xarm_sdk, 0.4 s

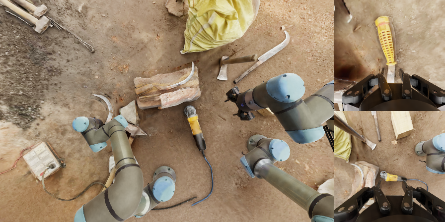R 305 -90 397, -2 9 -100, -99 -17 0, 66. L 459 609 -3, 0 0 -100, 69 72 0, 50. Camera 312 210 1115, 9 -3 -100, -32 -95 0
right.set_servo_cartesian([305.1, -89.9, 397.3, 179.9, 5.2, -80.3])
right.set_gripper_position(640)
left.set_servo_cartesian([459.5, 609.4, -2.8, -179.9, 0.2, 136.3])
left.set_gripper_position(486)

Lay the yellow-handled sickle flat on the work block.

right.set_servo_cartesian([305.3, -90.0, 397.1, 179.9, 5.2, -80.4])
right.set_gripper_position(638)
left.set_servo_cartesian([458.1, 608.6, -7.1, -179.8, 0.2, 136.3])
left.set_gripper_position(99)
